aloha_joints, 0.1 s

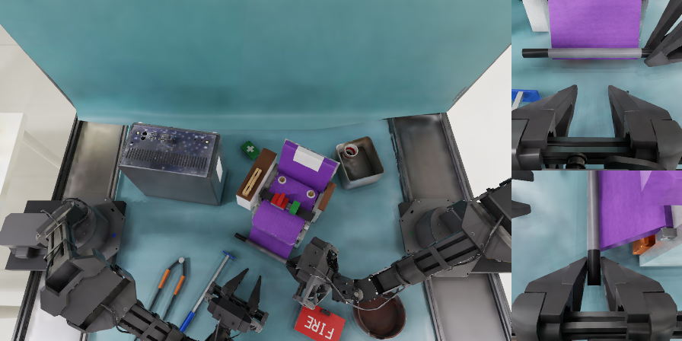R joints 29 15 41 -81 37 126, -77 -78 34, 33 61 -72, 88 -47 0, 11. L joints -39 45 5 69 84 -138, -105 27 41, 85 -45 -29, -47 -88 -2, 31. Camera -189 14 860, 42 1 -91, 1 -100 0
[-0.681, 0.787, 0.081, 1.205, 1.469, -2.405, 0.42, 0.507, 0.266, 0.719, -1.412, 0.646, 2.191, 0.15]

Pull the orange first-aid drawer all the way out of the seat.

[-0.681, 0.773, 0.077, 1.202, 1.472, -2.403, 0.44, 0.550, 0.207, 0.663, -1.312, 0.705, 2.073, 0.09]
